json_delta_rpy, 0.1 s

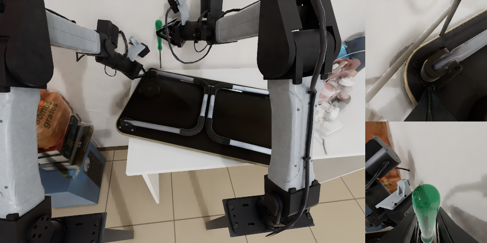R 561 -12 182, 42 88 -21, 90 -43 -1, 22. L 536 68 23, 36 -60 -72, -79 -60 11, 0. Camera -20 -10 460, 57 -10 -82, -11 -99 5

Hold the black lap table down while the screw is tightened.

{"right": {"position": {"x": 0.1, "y": 0.0, "z": 0.4}, "grip": 0.00}}
